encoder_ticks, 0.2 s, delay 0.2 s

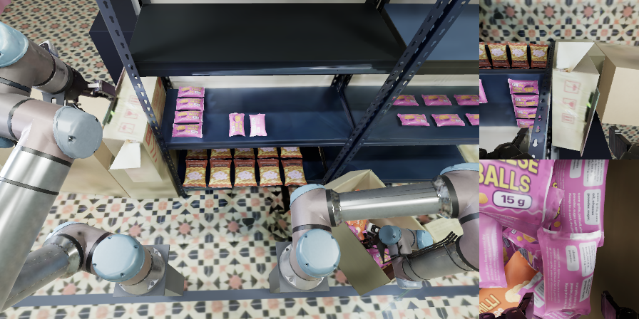R joints -4 -25 114 -156 -77 -123, 166 -658 244, 26 38 -89, -48 85 22, 76. L joints 72 -127 112 -103 -81 -16, 374 336 993, 50 1 -87, -3 100 -1, 88. Camera -147 -35 1507, 53 -3 -85, -3 -100 2
2003,1769,3349,273,1167,652,76,2870,604,3323,875,1131,1862,88

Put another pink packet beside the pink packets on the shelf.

1999,1792,3344,256,1165,648,76,2870,604,3323,875,1131,1862,88
